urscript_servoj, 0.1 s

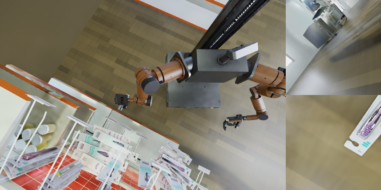R joints 122 -84 126 -47 -96 -85 -12, 206 -797 -57, -21 10 -97, 61 79 -5, 66, tips -94 -70 152, -114 -138 154, -90 -157 153, -37 -90 44, -19 -109 35. L joints -68 -82 -138 70 -74 -94 26, 515 499 62, 89 28 -37, 26 -96 -9, 85, tips -95 67 155, -128 156 153, -104 176 151, -37 91 42, -19 109 35. Torso joints 87. Base. Head 24 29. Camera 432 -524 1605, -18 0 -98, -2 100 0
servoj([2.1295, -1.4705, 2.1942, -0.8132, -1.6720, -1.4909, -0.2021]) # right
rq_move(142) # right
set_thumb([-0.094, -0.070, 0.152]) # right
set_index([-0.114, -0.138, 0.154]) # right
set_middle([-0.090, -0.157, 0.153]) # right
set_ring([-0.037, -0.090, 0.044]) # right
set_little([-0.019, -0.109, 0.035]) # right
servoj([-1.1887, -1.4371, -2.4152, 1.2290, -1.2850, -1.6331, 0.4613]) # left
rq_move(111) # left
set_thumb([-0.095, 0.067, 0.155]) # left
set_index([-0.128, 0.156, 0.153]) # left
set_middle([-0.104, 0.176, 0.151]) # left
set_ring([-0.037, 0.091, 0.042]) # left
set_little([-0.019, 0.109, 0.035]) # left
set_torso([0.087])
set_base([0.000, 0.000, 0.0000])
set_head([0.4216, 0.4991])

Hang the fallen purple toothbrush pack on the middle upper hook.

servoj([2.0997, -1.5032, 2.1807, -0.7249, -1.6507, -1.4860, -0.2400]) # right
rq_move(157) # right
set_thumb([-0.094, -0.072, 0.151]) # right
set_index([-0.110, -0.133, 0.154]) # right
set_middle([-0.086, -0.152, 0.152]) # right
set_ring([-0.037, -0.091, 0.043]) # right
set_little([-0.019, -0.109, 0.034]) # right
rq_move(112) # left
set_thumb([-0.094, 0.067, 0.155]) # left
set_ring([-0.037, 0.090, 0.042]) # left
set_little([-0.018, 0.109, 0.035]) # left
set_base([0.000, 0.000, 0.0002])
